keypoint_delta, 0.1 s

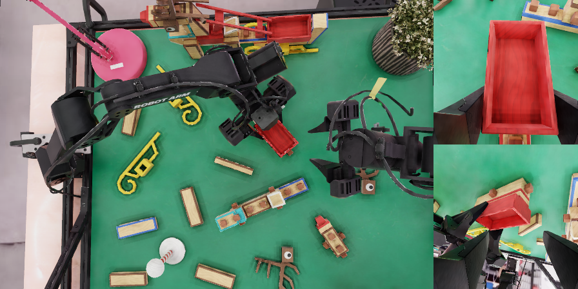R 107 690 29, -62 78 11, 6 19 -98, 54. L 19 767 76, 42 77 -48, -76 2 -65, 52. Camera 822, -13 99 5, 99 13 0

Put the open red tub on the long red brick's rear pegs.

R500500500500499505500500496 L500495500516494506494494487
